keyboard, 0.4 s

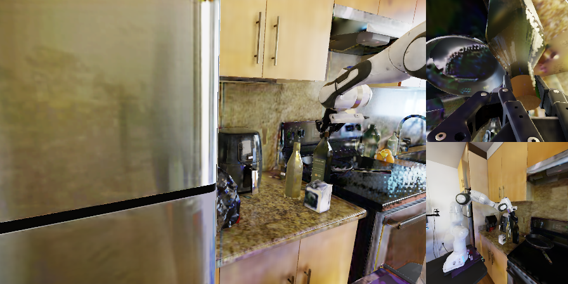R 568 197 1073, 2 90 44, -100 2 1, 32. Camera 507, 0 22 98, 100 -1 0

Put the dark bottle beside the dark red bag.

> d14 r1 s48 q5 x32
